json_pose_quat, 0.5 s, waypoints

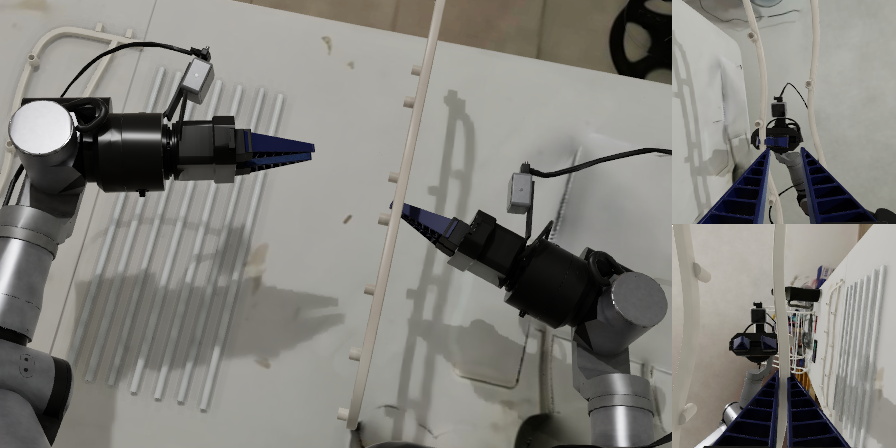R 440 33 219, 36 93 3, 8 1 -100, 9. L 464 153 279, 31 -94 -12, -7 -15 99, 32. Camera 134 47 1162, 27 6 -96, 21 -98 0
{"right": {"position": [0.440, 0.033, 0.219], "rotation": [0.702, -0.688, 0.102, -0.154], "gripper": 0.009}, "left": {"position": [0.464, 0.153, 0.279], "rotation": [0.647, 0.745, 0.079, 0.141], "gripper": 0.032}}

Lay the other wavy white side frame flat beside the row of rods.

{"right": {"position": [0.440, 0.034, 0.219], "rotation": [0.704, -0.686, 0.101, -0.153], "gripper": 0.000}, "left": {"position": [0.487, 0.099, 0.306], "rotation": [0.702, 0.690, 0.088, 0.153], "gripper": 0.036}}
